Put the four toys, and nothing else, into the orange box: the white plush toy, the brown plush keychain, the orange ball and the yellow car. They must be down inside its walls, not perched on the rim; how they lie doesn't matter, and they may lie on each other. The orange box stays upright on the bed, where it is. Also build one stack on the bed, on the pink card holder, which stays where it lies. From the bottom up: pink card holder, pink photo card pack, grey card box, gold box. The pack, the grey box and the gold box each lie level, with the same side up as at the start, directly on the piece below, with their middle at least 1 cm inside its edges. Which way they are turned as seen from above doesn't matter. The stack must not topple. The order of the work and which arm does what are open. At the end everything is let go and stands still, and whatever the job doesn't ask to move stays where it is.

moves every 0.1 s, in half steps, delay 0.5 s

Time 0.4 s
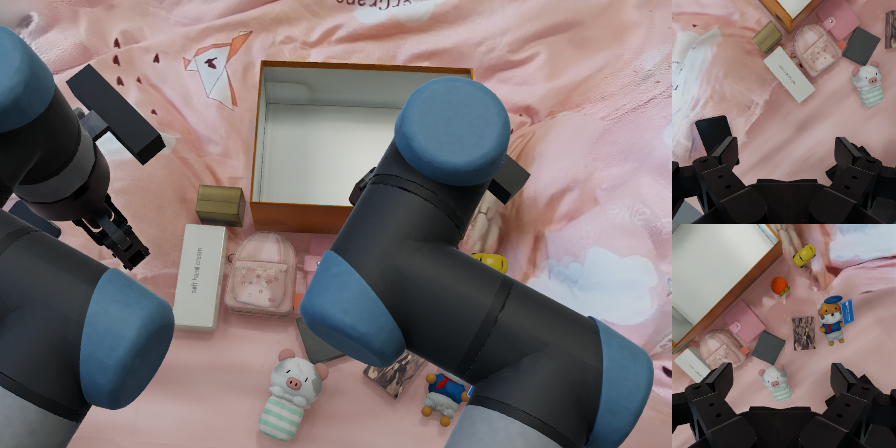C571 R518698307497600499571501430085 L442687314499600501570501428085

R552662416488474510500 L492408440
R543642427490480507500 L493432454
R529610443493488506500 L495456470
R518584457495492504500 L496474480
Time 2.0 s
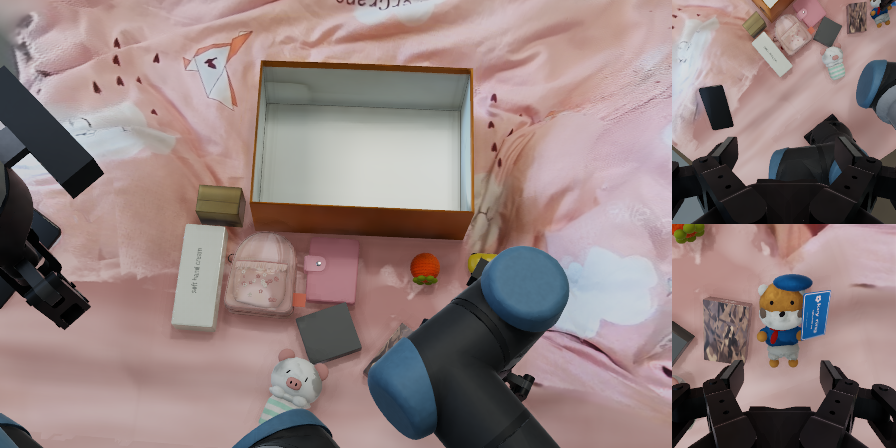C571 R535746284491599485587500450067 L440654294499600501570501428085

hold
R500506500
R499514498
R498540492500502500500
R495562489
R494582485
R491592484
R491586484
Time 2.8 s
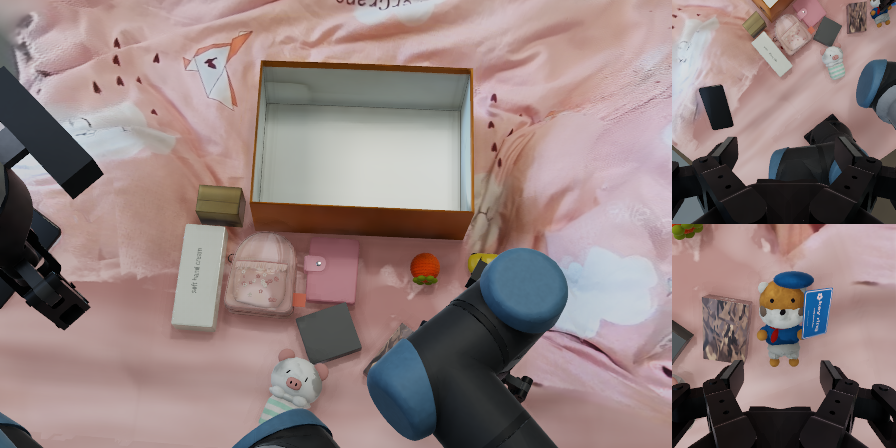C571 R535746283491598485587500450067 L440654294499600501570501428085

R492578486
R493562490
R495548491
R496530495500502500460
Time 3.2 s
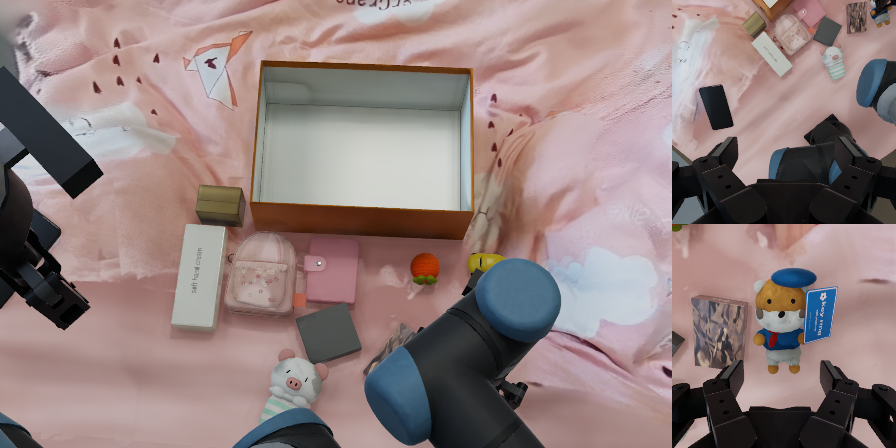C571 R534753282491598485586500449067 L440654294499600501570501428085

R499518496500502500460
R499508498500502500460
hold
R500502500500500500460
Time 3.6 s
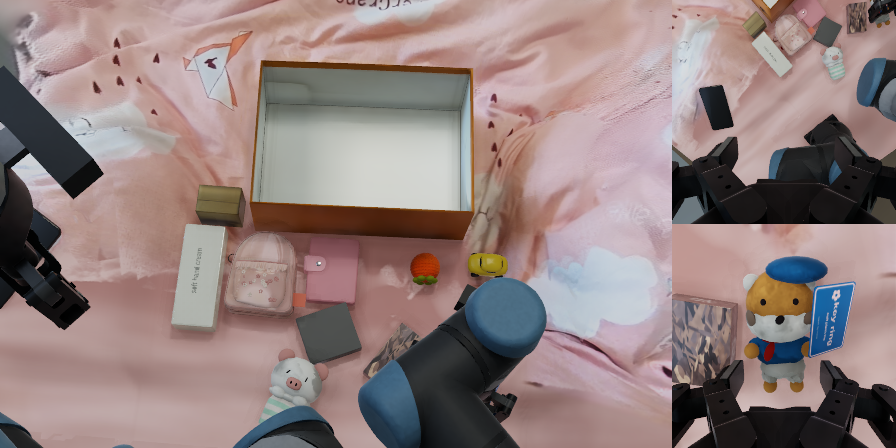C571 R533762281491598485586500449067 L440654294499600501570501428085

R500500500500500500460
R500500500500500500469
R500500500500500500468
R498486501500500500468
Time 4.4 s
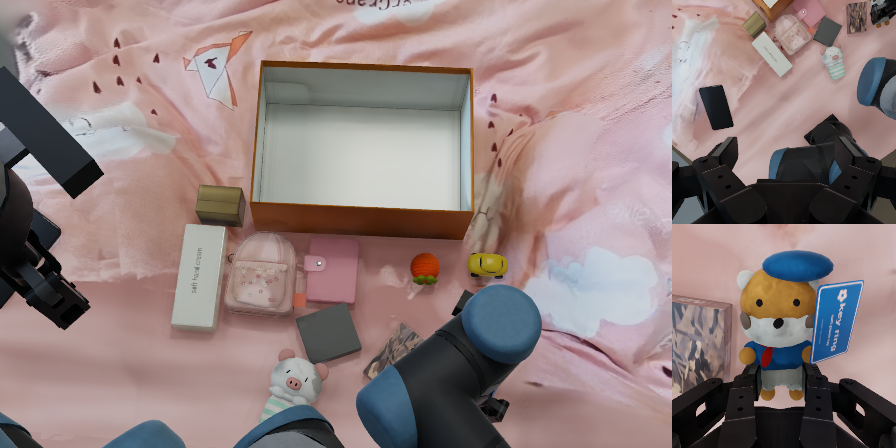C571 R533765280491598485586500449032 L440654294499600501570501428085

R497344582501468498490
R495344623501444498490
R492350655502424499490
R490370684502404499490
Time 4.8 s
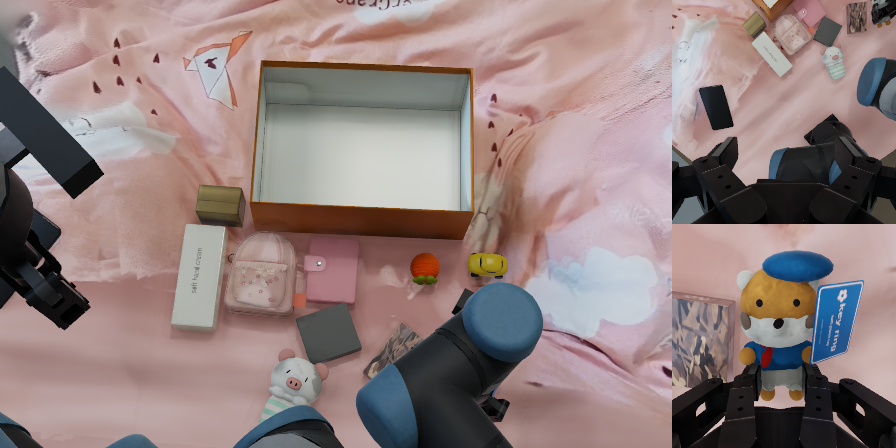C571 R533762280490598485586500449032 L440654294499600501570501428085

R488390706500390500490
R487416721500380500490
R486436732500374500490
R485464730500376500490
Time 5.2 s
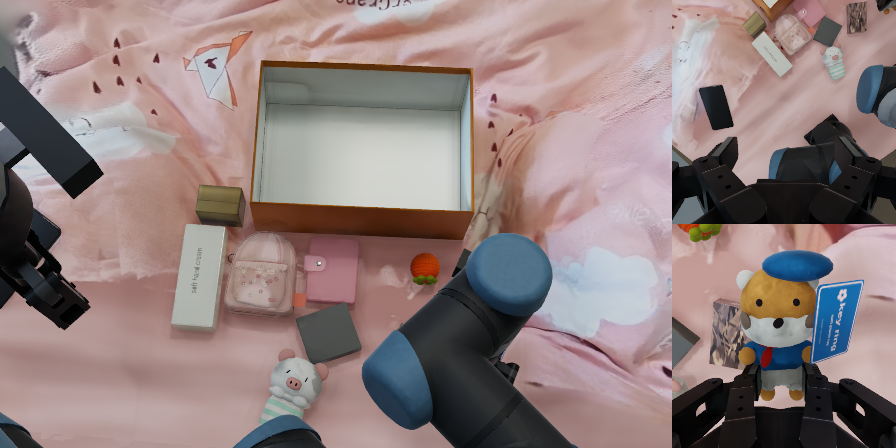C571 R533746289493598484591500459032 L440654294499600501570501428085

R486488725500380500490
R487524706500388500490
R488554689500398500490
R490594662502408499490
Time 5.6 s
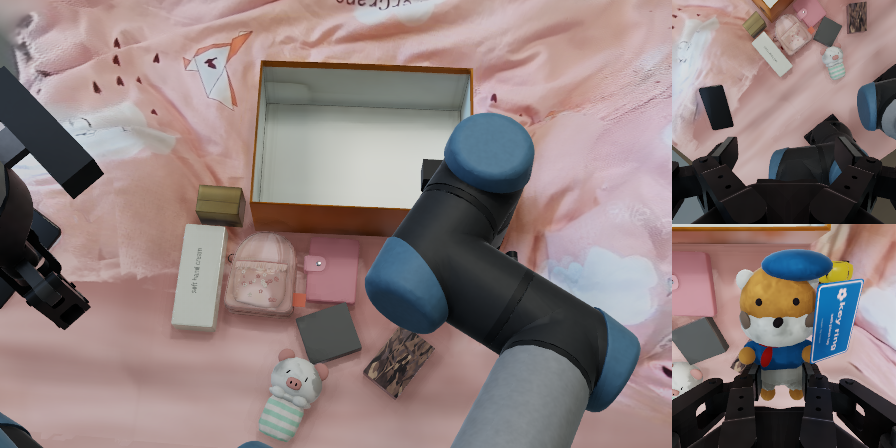C571 R532732312500598483600500501032 L440654294499600501570501428085

R491624638502416499490
R494646606502432499490
R494658579502448499490
R497644553500466500490
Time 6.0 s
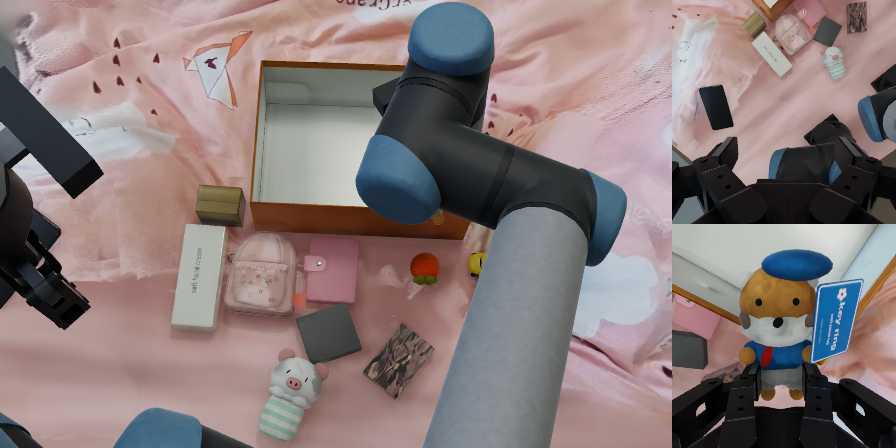C571 R531730338508598484587500548032 L440654294499600501570501428085

R497628532500480500490
R497598518500488500490
R497574509500494500490
R497546505500496500529
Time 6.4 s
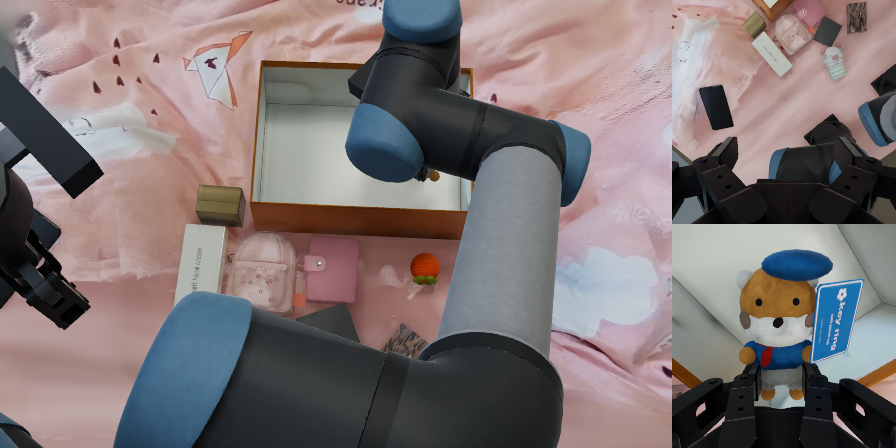C571 R530744355513599489565500576032 L440654294499600501570501428085

R497528503500498500529
R498516501500498500529
R498508501499498498529
R498504501499498498528
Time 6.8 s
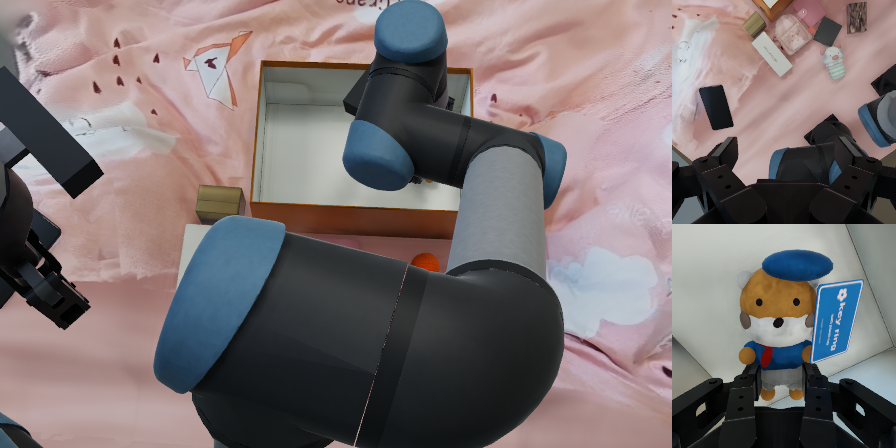C571 R530759360514599490557500582032 L440654294499600501570501428085

R498502501500498500513
hold
hold
hold
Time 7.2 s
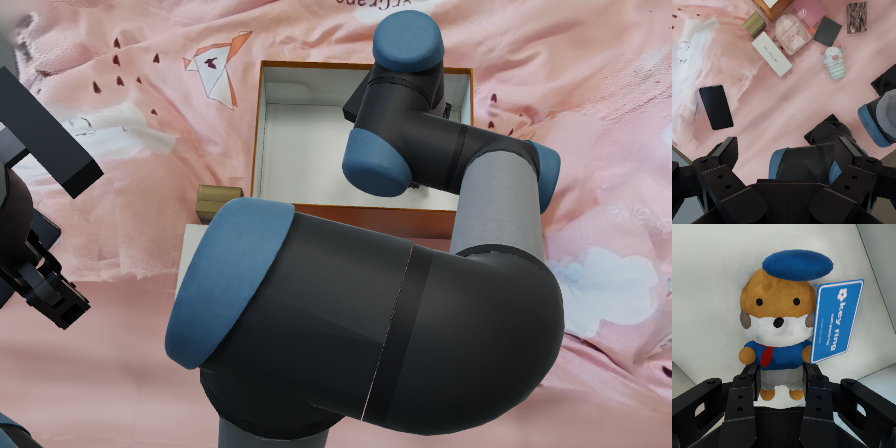C571 R530764361514599491556500583041 L440654294499600501570501428085

hold
hold
R498484501
R496470501
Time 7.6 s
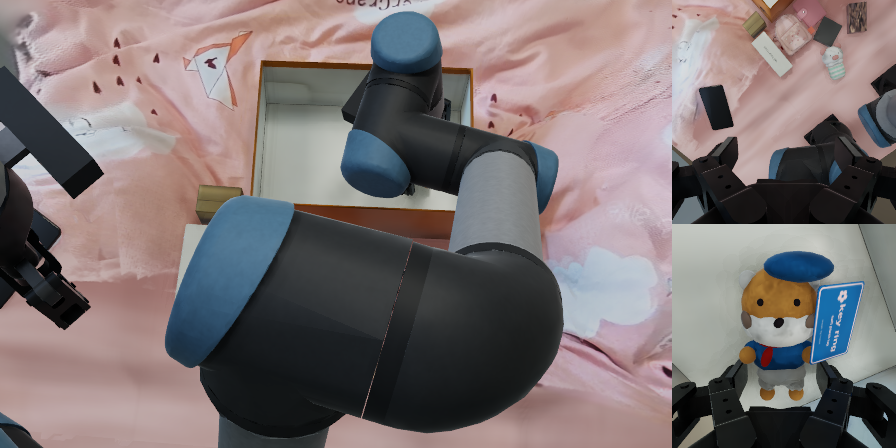C571 R530764361515598491556500583061 L440654294499600501570501428085

R493426504
R488384508
R479340500499516498513
R470310490501530498513
R453320454501546498513
R437338423502556499513
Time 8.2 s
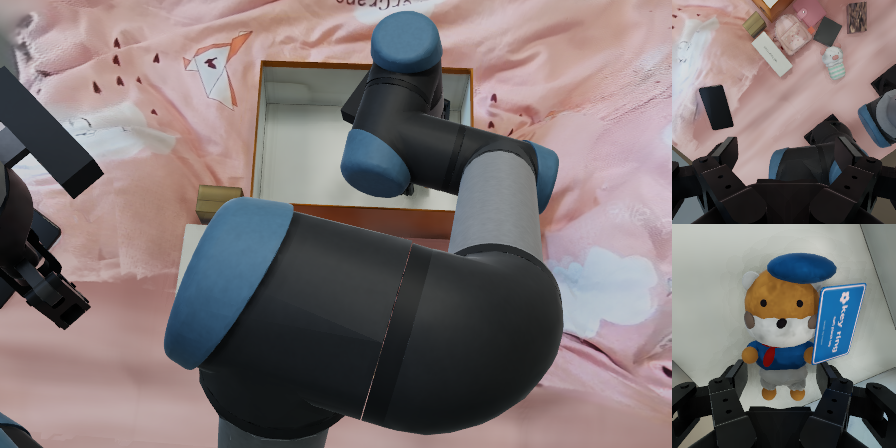C571 R529763361514599490555500583061 L440654294499600501570501428085

R419386376502572499505
R406428340502584499500
R398468311502596499500
R393494294500604500500
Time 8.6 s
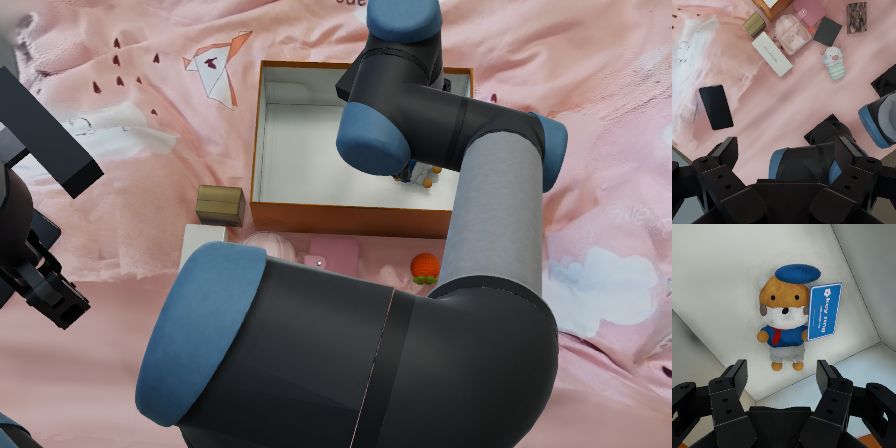C571 R527748360514598489559501580065 L440654294499600501570501428085

R390510286500610500500
R389520283500612500500
R389524281500610500500
R389526281500606500500
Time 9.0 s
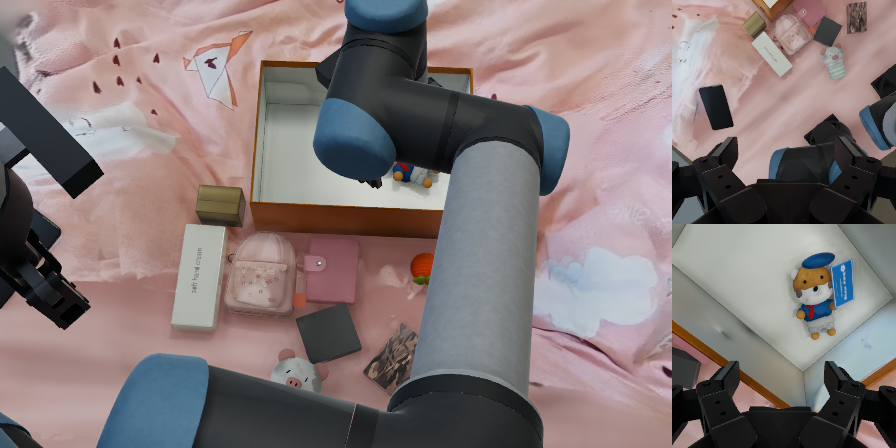C571 R518733348510598486579500561074 L440654294499600501570501428085

R392528286500596500500
R394530294500586500500
R409538321499570498500
R423544346499556498500
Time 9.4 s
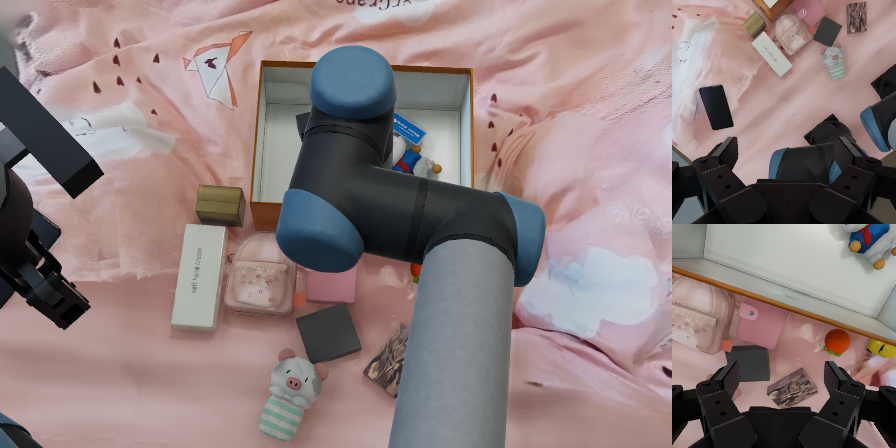C571 R505733322503599483598500521074 L440654294499600501570501428085

R446546389500536500500
R463544424500522500500
R478532454500512500500
R489522476500506500500
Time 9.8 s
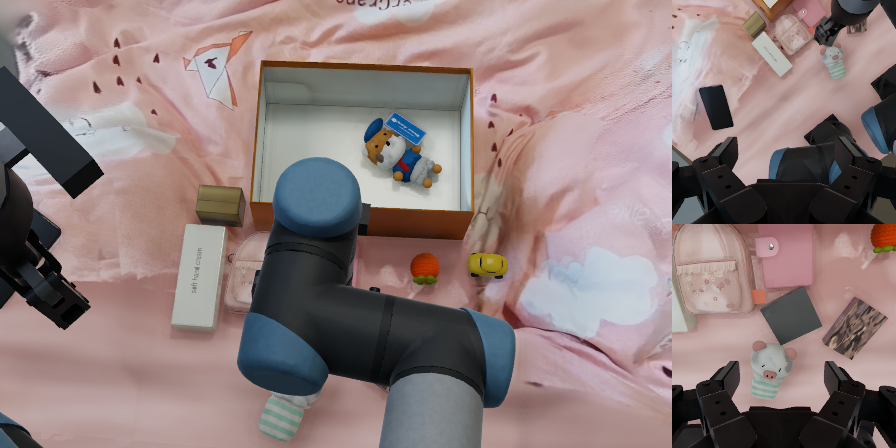C571 R492736297496599483598500480074 L440654294499600501570501428085

R495512489
R498504494
hold
hold
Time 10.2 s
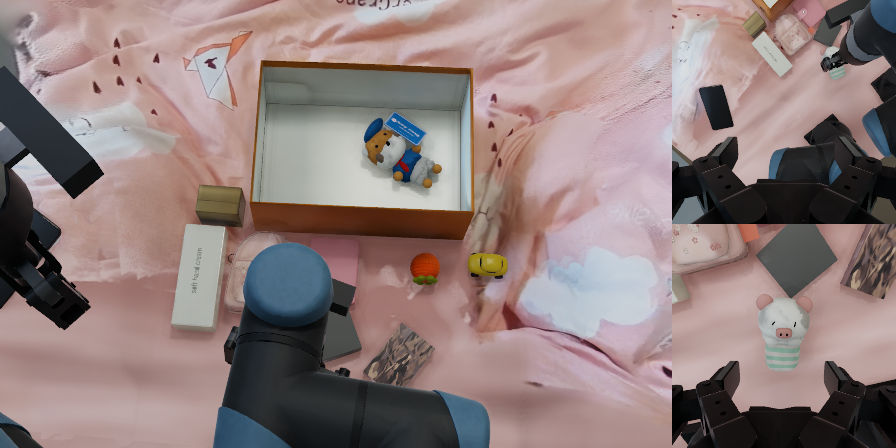C571 R484742282493598484593500463074 L440654294499600501570501428085

hold
hold
hold
hold
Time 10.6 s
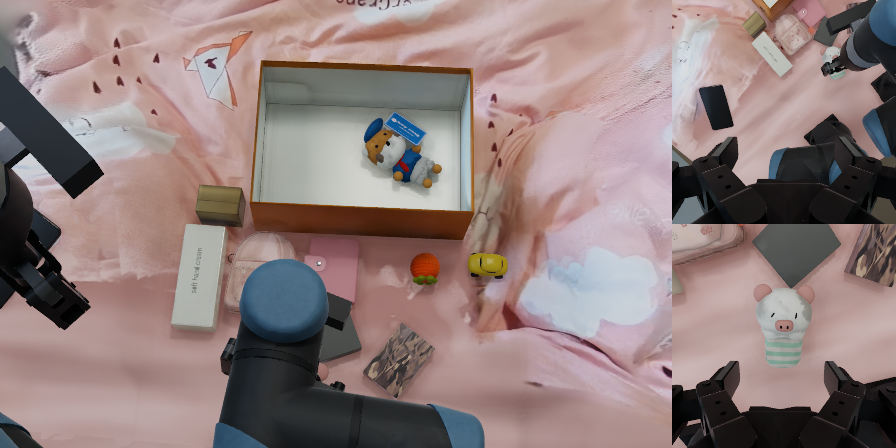C571 R483744280493598484592500461074 L440654294499600501570501428085

hold
hold
R500510500
R499518498
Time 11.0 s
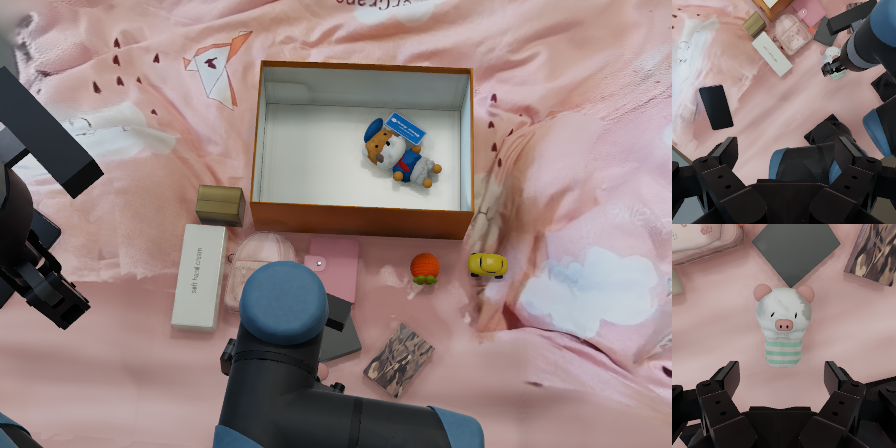C571 R483743279493598484592500461074 L440654294499600501570501428085

R498544494500504500500
R495568491500508500500
R494588487500508500500
R493600483500506500500
R494594485
R494584485
R495566489
R495550491
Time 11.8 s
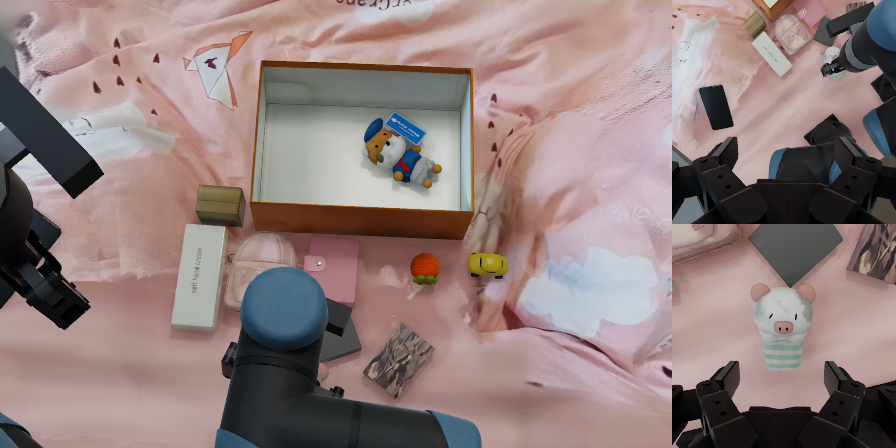C571 R483748279493598484592500460074 L440654294499600501570501428085

R496532493500500500460
R497520497500500500460
R499510498500500500460
R499504498
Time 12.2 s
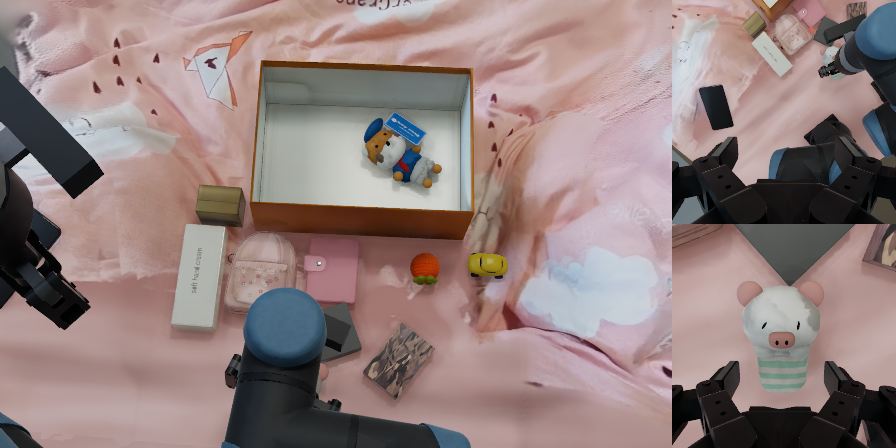C571 R482759277493599484591500458074 L440654294499600501570501428085

R500502500500500500460
R500502500500500500460
R500502500500500500460
R500502500500500500460
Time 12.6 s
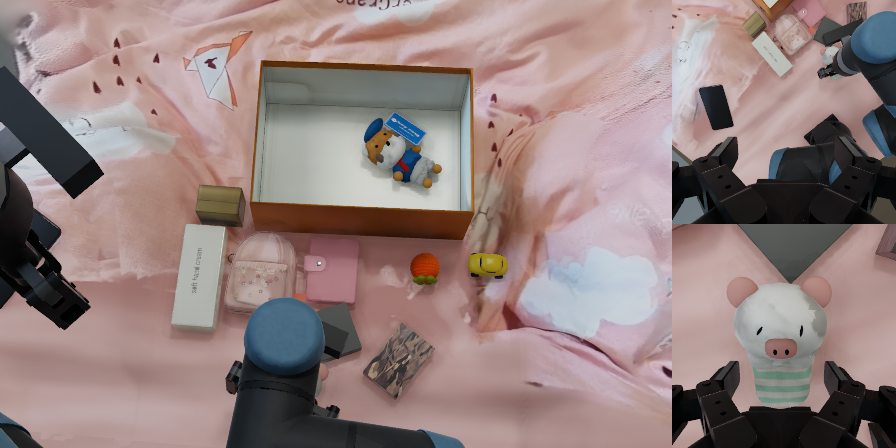C571 R482763276493599484591500458069 L440654294499600501570501428085

R500486500500500500460
R501472502
R504436520
R508402539
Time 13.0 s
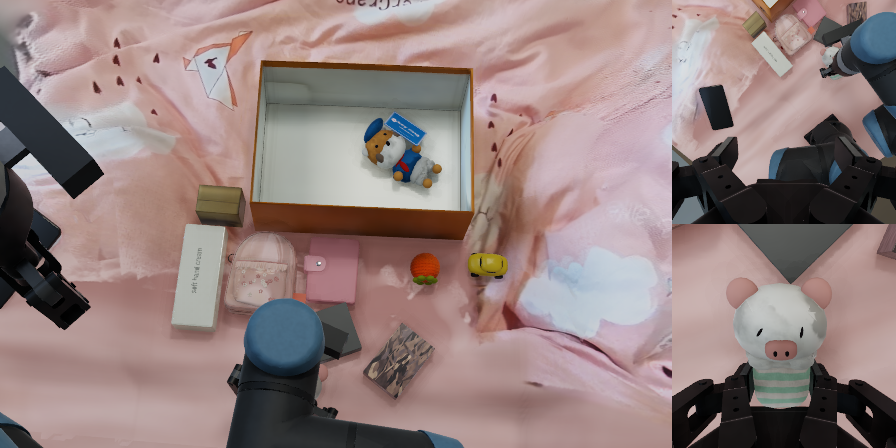C571 R482764276493599485591500458043 L440654294499600501570501428085

R517376585500494500490
R526360622500490500490
R533362659502484499490
R541372686502480499490
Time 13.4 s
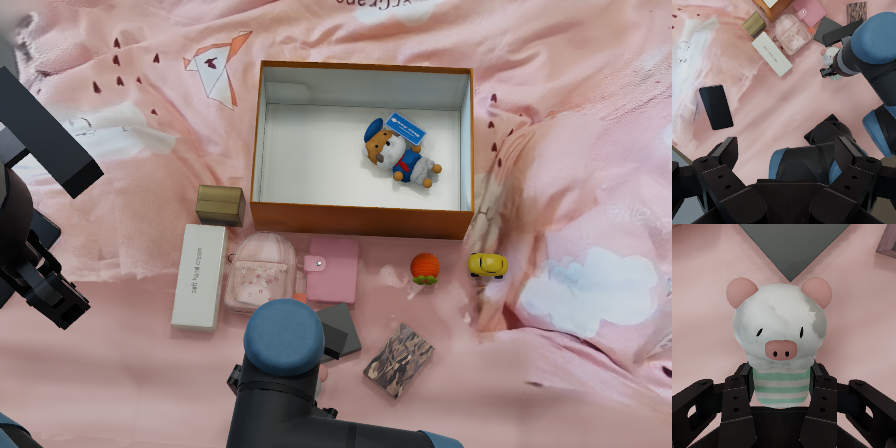C571 R482763276493598484591500458043 L440654294499600501570501428085

R545388706502476499490
R548400717500474500490
R548410724500472500490
R549416727500470500490
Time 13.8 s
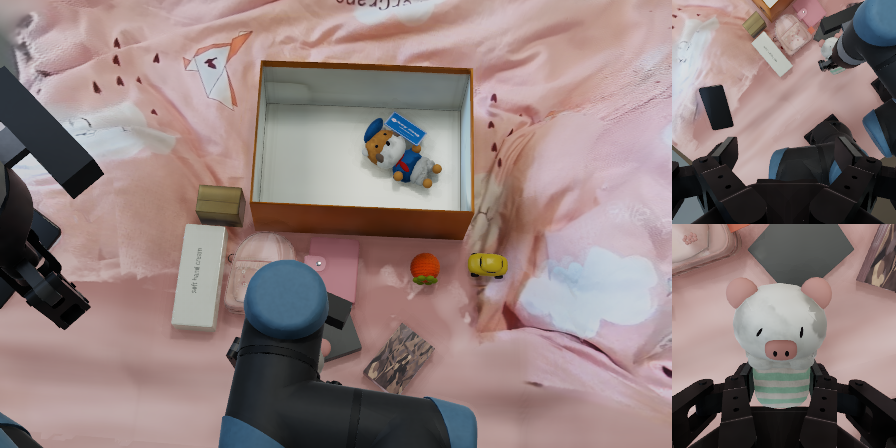C571 R483750284493598484591500459043 L440654294499600501570501428085

R549432726500472500490
R549444726500472500490
R544486704500474500490
R541524686500476500490
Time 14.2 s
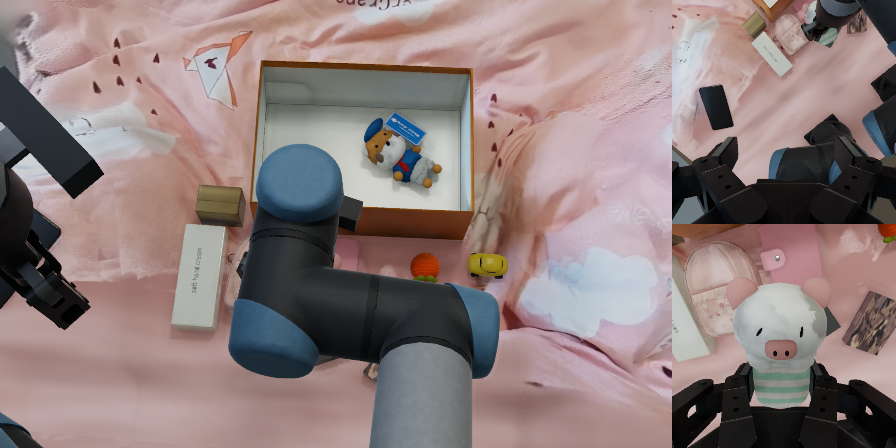C571 R488736307494598483595500468042 L440654294499600501570501428085

R531586645500478500490
R526636613500480500490
R517664576502484499490
R510676549502488499490
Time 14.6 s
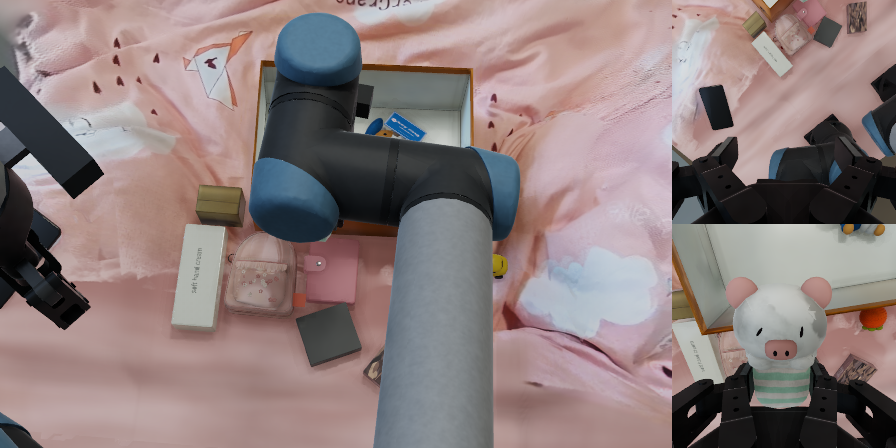C571 R494728334496598483598500479042 L440654294499600501570501428085

R506658527502492499490
R502638514
R500604508
R501576504
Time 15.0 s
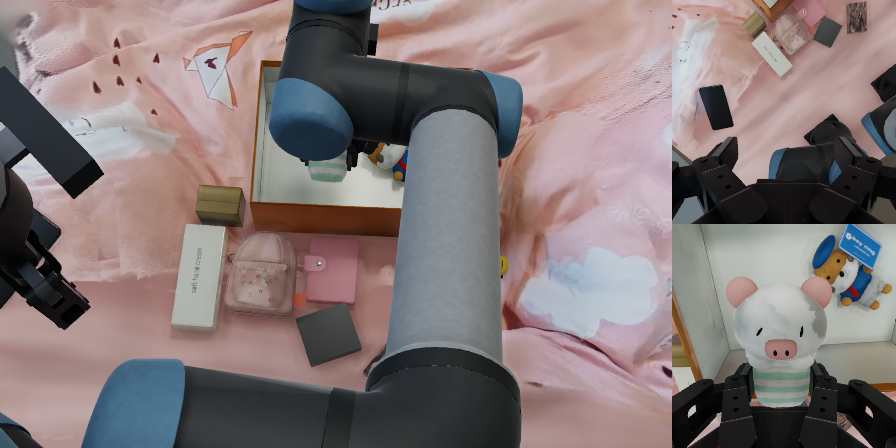C571 R498736353498598482599500488042 L440654294499600501570501428085

R501548502500498500526
R500528500500498500526
R500516500500500500526
R500508500500500500526
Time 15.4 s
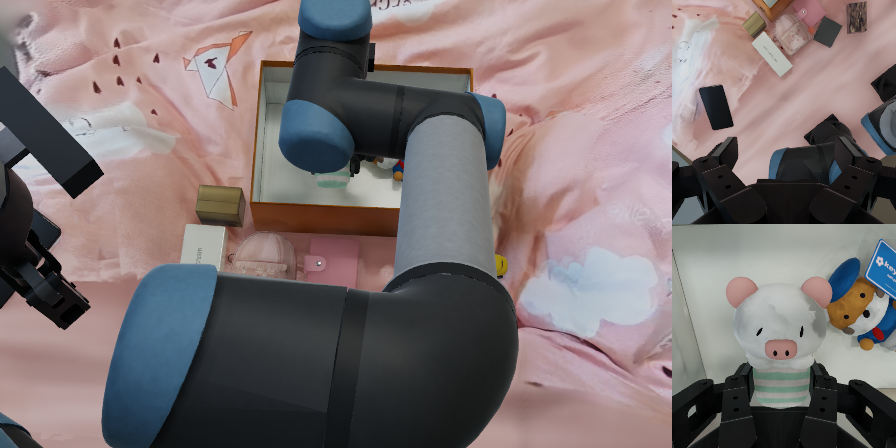C571 R499755358499599483600500492042 L440654294499600501570501428085

R500504500500500500525
R500502500500500500511
hold
hold
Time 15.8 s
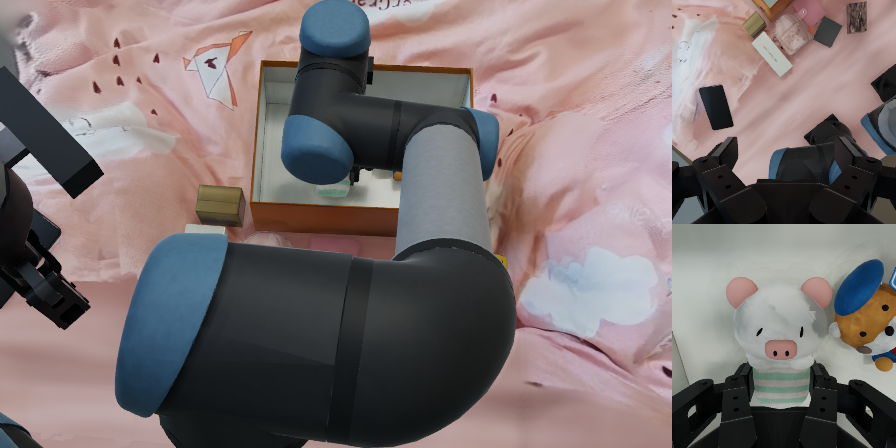C571 R499762358499599483600500493043 L440654294499600501570501428085

hold
R500484500
R500468500
R503422495
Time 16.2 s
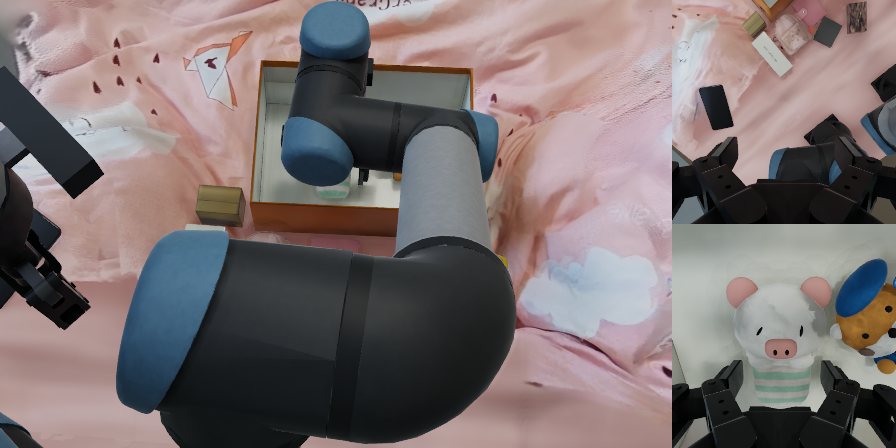C571 R499763358499599483600500493068 L440654294499600501570501428085

R506378492
R520338475508500500500
R534310459518500499500
R557324427527500498500
R579346401535502498500
R605398369541502496500
R623442344545502497500
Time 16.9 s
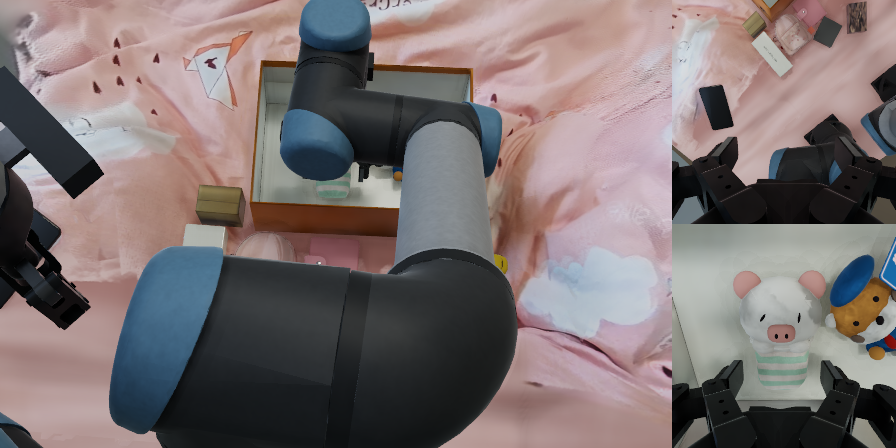C571 R499756357499598482600500493068 L440654294499600501570501428085

R630496340544502495500
R630538342543502496500
R608574378532502497500
R584596410522500498500
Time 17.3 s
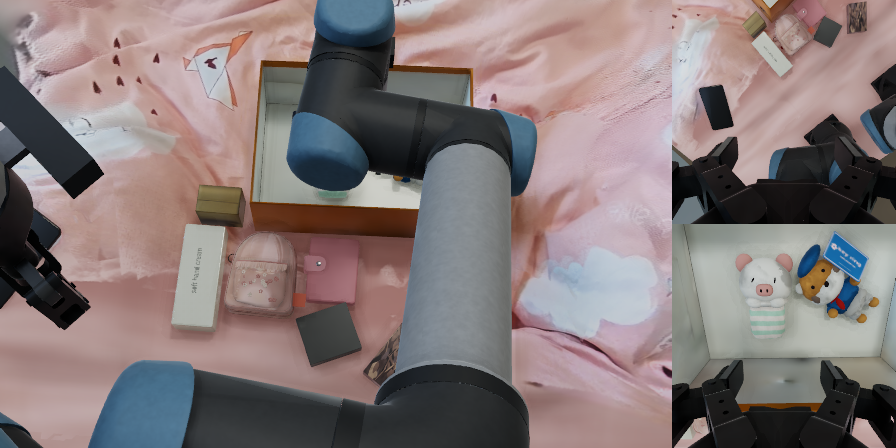C571 R505736350499600491600500492068 L440654294499600501570501428085

R553590447514500498500
R531578472508500498500
R517552487
R509532495
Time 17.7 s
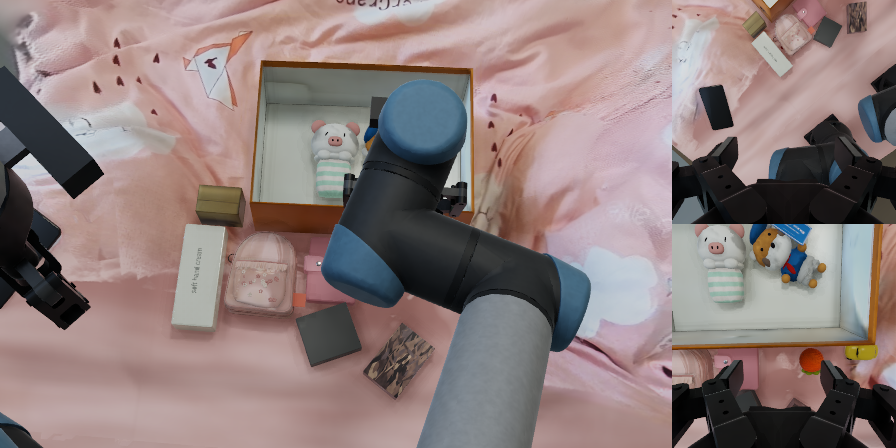C571 R519732333500600507600501492068 L440654294499600501570501428085

R504516499
R502506499
hold
hold
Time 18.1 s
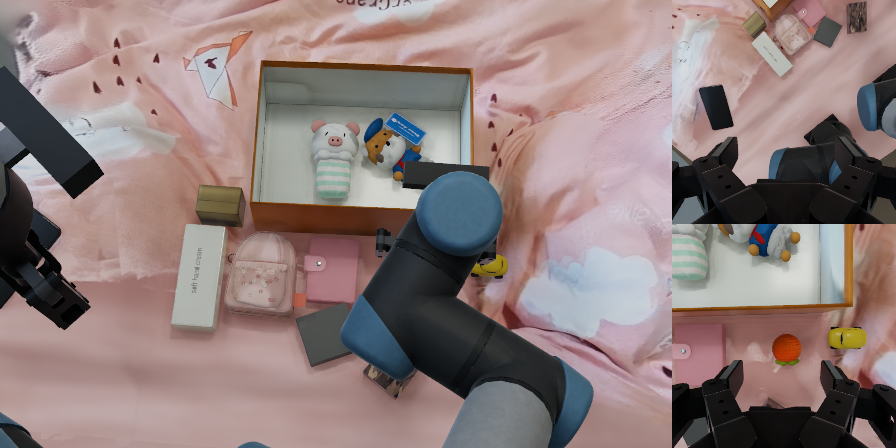C571 R528744323501599516600500491068 L440654294499600501570501428085

hold
hold
R501512502
R503524503
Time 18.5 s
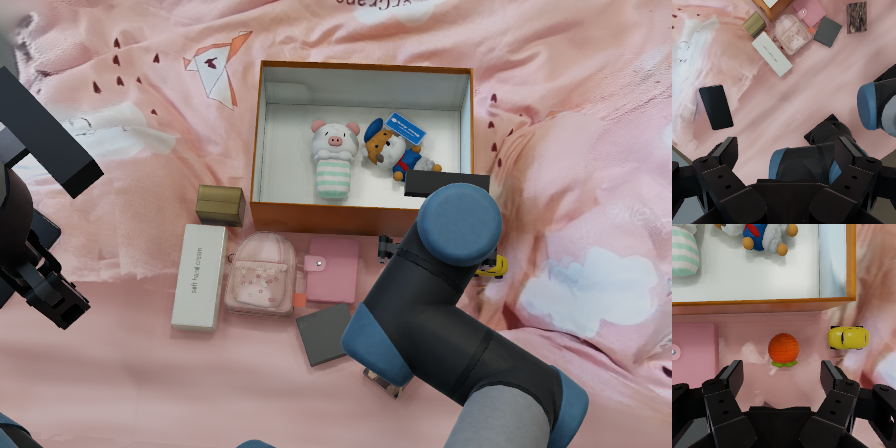C571 R529747323501599517600500491068 L440654294499600501570501428085

R502554508
R503580511
R502590514
R502592514
R500578513
R499562511
R500540506500500500460
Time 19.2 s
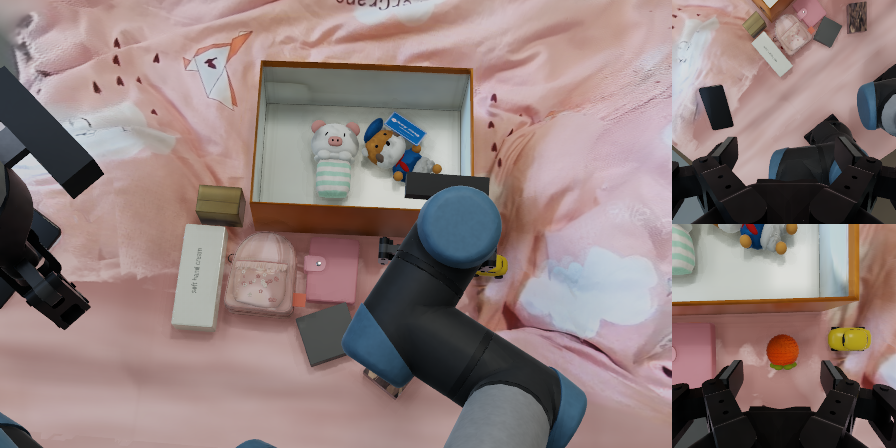C571 R529750323502599517600500491068 L440654294499600501570501428085

R499524504500500500460
R498512501500500500460
R498506501
R498502501500500500460
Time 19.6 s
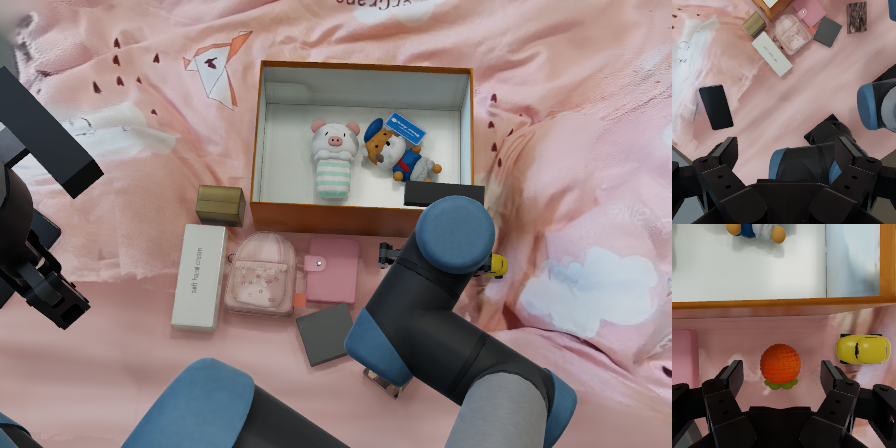C571 R530760325501598517600500491068 L440654294499600501570501428085

R498502501500500500460
R498500501500500500469
R500500500500500500472
R500498500500500500475
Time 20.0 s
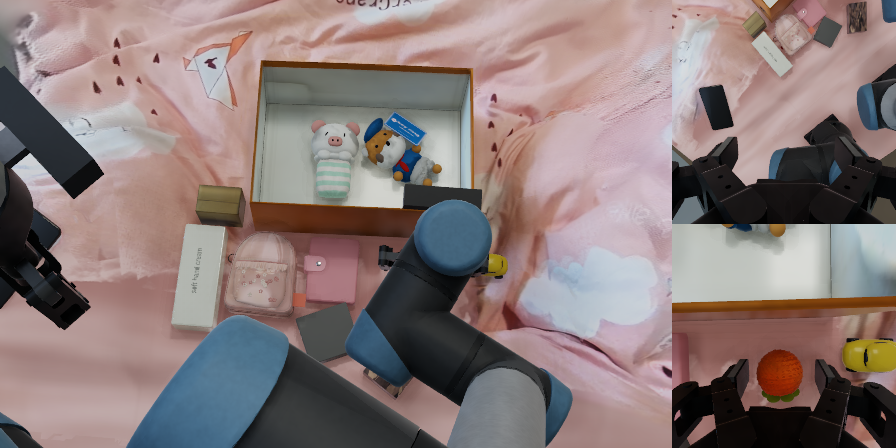C571 R530764325502598517600500491052 L440654294499600501570501428085

R500498500500500500475
R498486499500500500475
R495472497
R486432496
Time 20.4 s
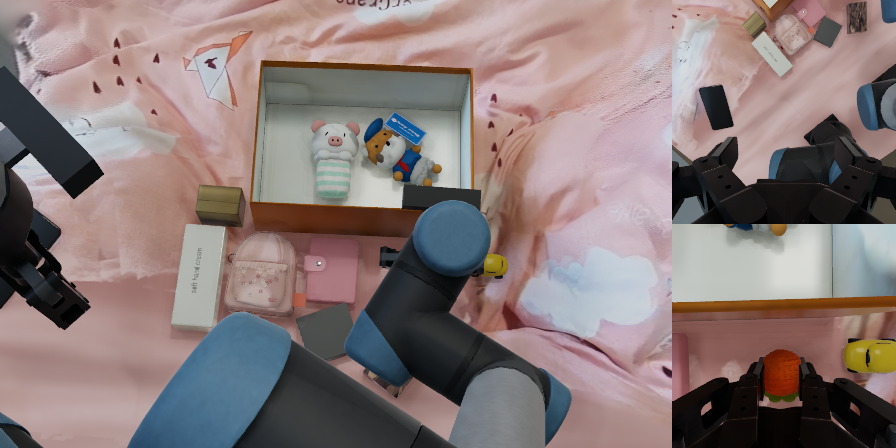C571 R530764325501598517600500491025 L440654294499600501570501428085

R480396496
R468352497500480500490
R458318498500460500490
R436312515502436499490
R417318529502416499490
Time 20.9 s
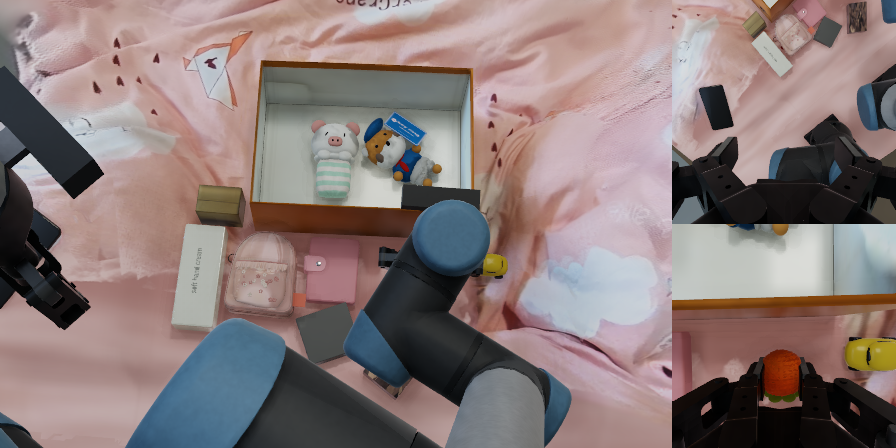C571 R529763325501599517600500491025 L440654294499600501570501428085

R391356560502398499490
R369392587502384499490
R353444615502368499490
R340484635502356499490
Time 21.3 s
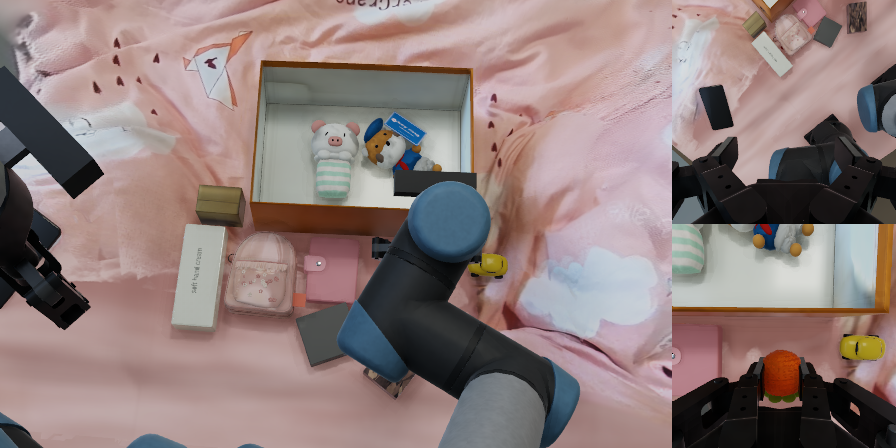C571 R526748325500599517600500498025 L440654294499600501570501428085

R337522647500352500490
R336548651500352500490
R359588636500364500490
R382620621501376502490
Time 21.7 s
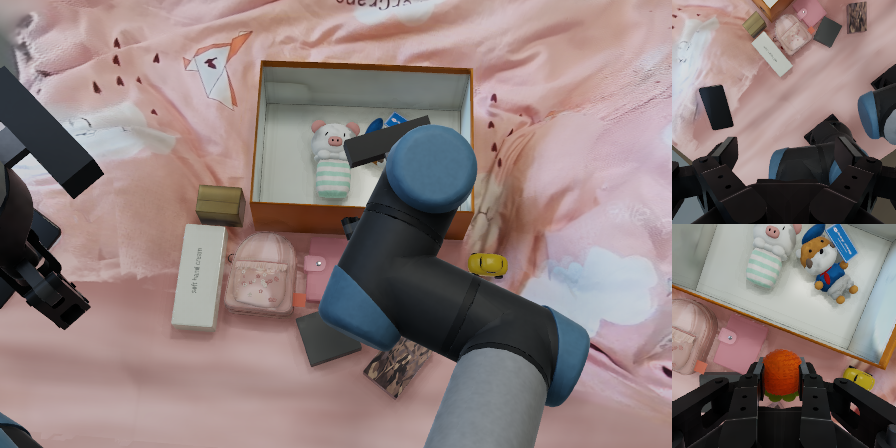C571 R514730331493599516593500537025 L440654294499600501570501428085

R421646591501404502490
R453660566501428502490
R477648542502454501490
R493632527502474499490
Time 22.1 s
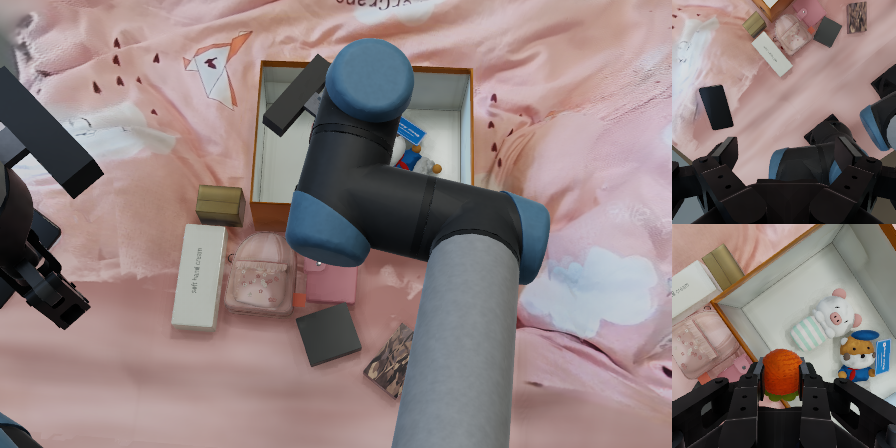C571 R495731347486599509556500583025 L440654294499600501570501428085

R501600516502486499490
R503574510500494500490
R504548505500498500534
R503528503500498500534
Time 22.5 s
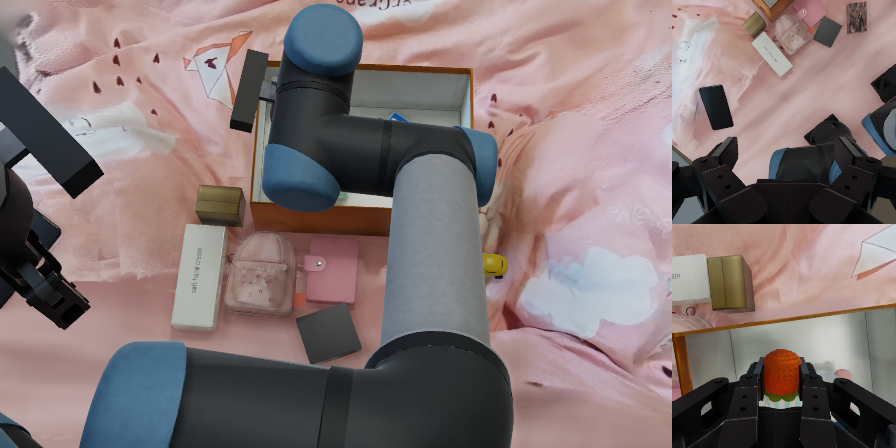C571 R484747359483599502515501599025 L440654294499600501570501428085

R502516501500500500534
R502508501500500500534
R502504501500500500531
R502504501500500500516
